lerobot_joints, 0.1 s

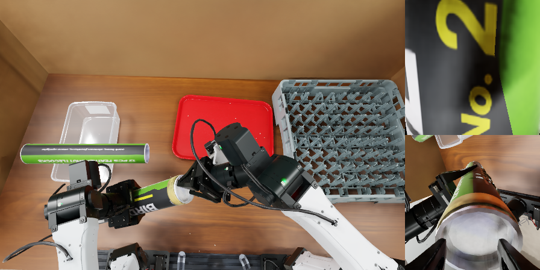R joints 45 87 97 -61 -36 70, 187 85 339, -8 77 -64, -25 -63 -73, 42. L joints 21 60 60 -86 26 -83, 165 229 206, 20 -40 -90, 97 23 11, 68. Camera 75 54 891, 41 0 -91, 3 -100 1
{"right_j1.pos": 45.2, "right_j2.pos": 87.4, "right_j3.pos": 96.6, "right_j4.pos": -61.1, "right_j5.pos": -35.8, "right_j6.pos": 70.1, "right_grip.pos": 45, "left_j1.pos": 20.6, "left_j2.pos": 60.3, "left_j3.pos": 59.8, "left_j4.pos": -86.1, "left_j5.pos": 26.0, "left_j6.pos": -82.9, "left_grip.pos": 73}

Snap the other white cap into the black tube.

{"right_j1.pos": 46.3, "right_j2.pos": 88.3, "right_j3.pos": 95.1, "right_j4.pos": -60.9, "right_j5.pos": -34.9, "right_j6.pos": 70.8, "right_grip.pos": 45, "left_j1.pos": 20.8, "left_j2.pos": 60.3, "left_j3.pos": 60.1, "left_j4.pos": -86.5, "left_j5.pos": 27.9, "left_j6.pos": -82.3, "left_grip.pos": 30}
